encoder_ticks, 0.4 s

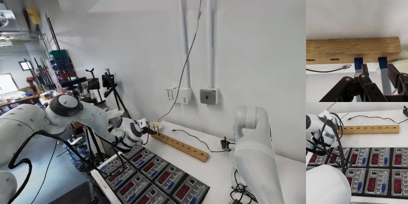R joints 59 72 -42 -92 -12 199 63, 722 364 65, 75 12 -65, -15 99 1, 36. Camera 290 -402 644, 50 80 -34, 81 -57 -16
2725,2872,1574,1002,1910,4308,2769,36

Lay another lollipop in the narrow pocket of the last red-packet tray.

2708,2919,1578,1085,1914,4282,2767,37
